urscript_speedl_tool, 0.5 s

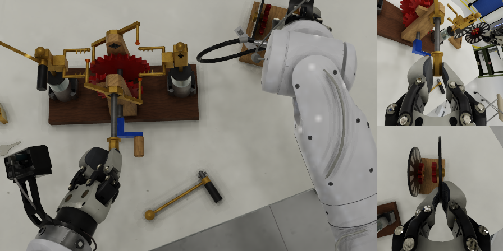R 177 759 426, 15 72 68, 98 -3 -18, 4. L -117 776 207, 31 35 88, 71 -70 3, 16. Camera 925, 0 95 31, 100 0 0

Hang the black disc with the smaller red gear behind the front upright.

speedl(in_tool([0.075, 0.047, -0.099, 0.50, 0.00, -0.51]), a=5) # right
rq_move(255) # right
speedl(in_tool([0.000, 0.000, 0.000, 0.00, 0.00, 0.00]), a=5) # left
rq_move(255) # left
